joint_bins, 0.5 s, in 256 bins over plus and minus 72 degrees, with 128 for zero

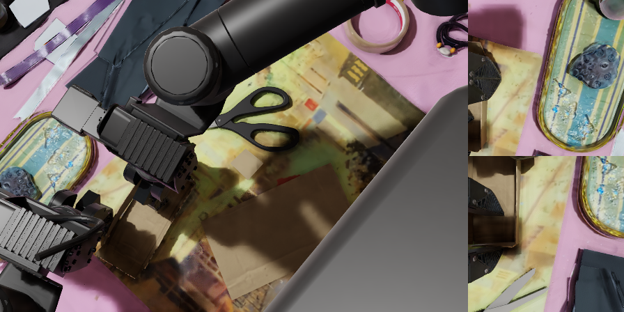R joints -56 -20 91 -86 -134 30 -70, 315 14 17, -1 2 -100, 25 -97 -3, 42. L joints -23 43 -52 -105 128 23 72, 337 122 34, 7 -18 -98, 35 -92 19, 0. Camera 151 48 898, 14 -13 -98, -70 -72 0

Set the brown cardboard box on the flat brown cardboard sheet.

128 128 128 128 128 128 128 97 127 135 129 120 133 136 130 40
